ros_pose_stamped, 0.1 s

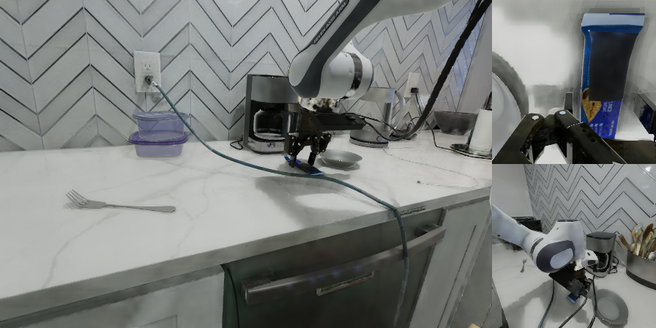R 597 -225 12, 19 -3 -98, 13 99 0, 64. Camera 50 328 251, 79 -52 -31, -53 -84 6
pose: {position: {x: 0.5965, y: -0.2250, z: 0.0118}, orientation: {x: 0.066, y: 0.993, z: -0.007, w: 0.097}}
gripper: {position: 0.0641}

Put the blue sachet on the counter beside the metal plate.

pose: {position: {x: 0.5986, y: -0.2260, z: 0.0119}, orientation: {x: 0.066, y: 0.993, z: -0.006, w: 0.097}}
